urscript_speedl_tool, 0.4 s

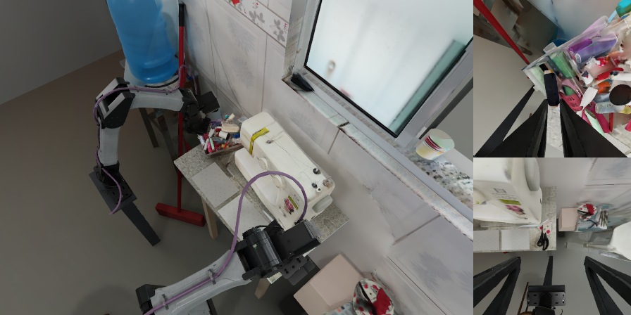R 136 796 206, 36 89 29, 60 2 -80, 90. L -152 1032 748, 5 98 19, 96 1 -26, 17. Camera 1096, 0 85 52, 100 0 0

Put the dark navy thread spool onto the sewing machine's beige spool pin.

speedl(in_tool([0.000, 0.000, 0.000, 0.00, 0.00, 0.00]), a=5) # right
rq_move(0) # right
speedl(in_tool([0.000, -0.001, -0.001, 0.01, 0.00, -0.01]), a=5) # left
rq_move(220) # left
